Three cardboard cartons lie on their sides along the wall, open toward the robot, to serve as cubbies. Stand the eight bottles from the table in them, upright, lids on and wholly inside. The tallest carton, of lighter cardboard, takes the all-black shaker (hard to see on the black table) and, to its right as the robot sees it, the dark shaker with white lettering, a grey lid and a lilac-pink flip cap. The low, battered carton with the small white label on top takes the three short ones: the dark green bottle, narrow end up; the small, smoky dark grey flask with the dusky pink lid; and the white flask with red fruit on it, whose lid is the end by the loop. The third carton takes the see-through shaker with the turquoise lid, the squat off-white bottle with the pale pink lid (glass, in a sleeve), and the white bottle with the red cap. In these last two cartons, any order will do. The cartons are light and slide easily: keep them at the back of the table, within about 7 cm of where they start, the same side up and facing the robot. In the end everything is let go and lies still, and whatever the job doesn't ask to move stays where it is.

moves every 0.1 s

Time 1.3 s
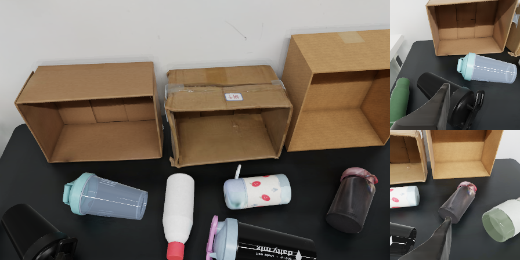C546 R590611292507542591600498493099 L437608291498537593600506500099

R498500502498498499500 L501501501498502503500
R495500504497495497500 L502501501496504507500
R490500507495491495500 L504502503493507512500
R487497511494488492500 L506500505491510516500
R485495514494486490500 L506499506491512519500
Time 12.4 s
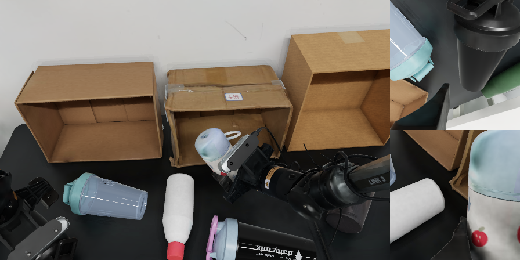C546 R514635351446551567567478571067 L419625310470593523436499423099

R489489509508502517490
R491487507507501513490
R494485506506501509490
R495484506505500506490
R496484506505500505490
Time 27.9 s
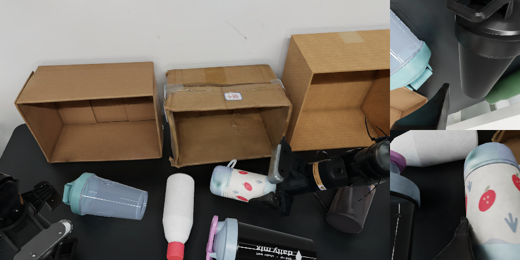C546 R531647340426564522528500596065 L418630312470593523435498424099

R501513502500501500490
R501510502
R501508502
R501506503
R501505503
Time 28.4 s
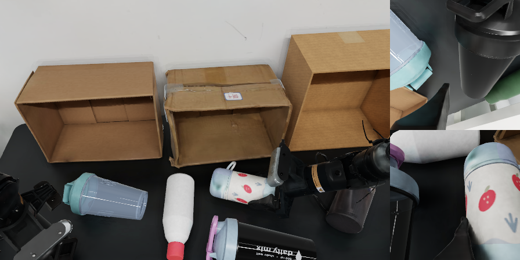C546 R531649340426564522527499596065 L418630312470593523435498424099

R501505503
R501506502
R501505502
R501503501
R501502501
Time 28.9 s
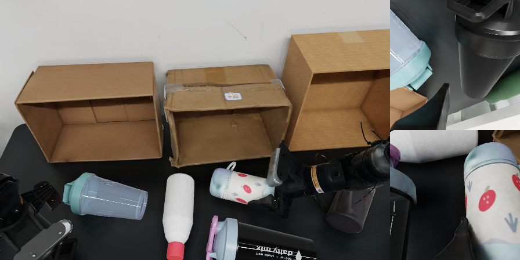C546 R531650341426564522529500596065 L418630312470593523435498424099

hold
hold
hold
R501501500500500499517
R501500500500500499517
R501500500500500499513
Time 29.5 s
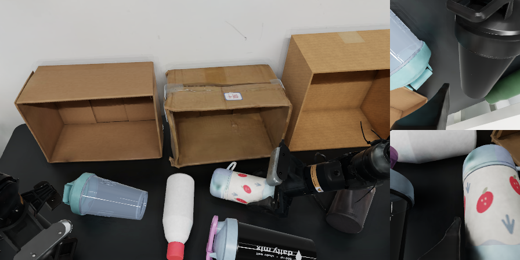C546 R531650341426564523529499596080 L418630312470593523435498424099

R501501499
R501502498
R501502498
R501502498
R506492497
R511482496
R516472493
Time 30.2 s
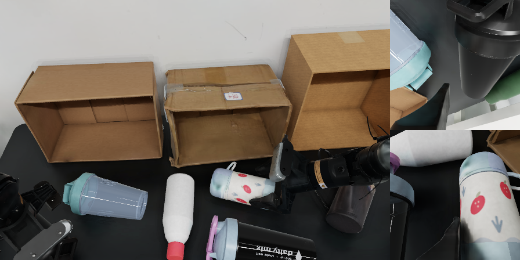C546 R533645342427564524529498596081 L418630312470593523435498424099

R519467490
R514473488501502497500
R507480487502504495500
R499492487506508490500
R494500489508512486500
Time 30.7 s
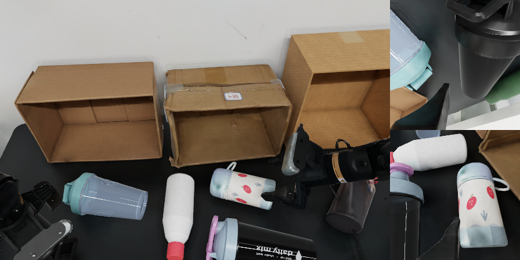C546 R537635339433567531534491593081 L418630312470593523435498424099

R489503491509513483500
R489504493509514482500
R490503495507513481500
R492502495505512481500
R493501495500510481500
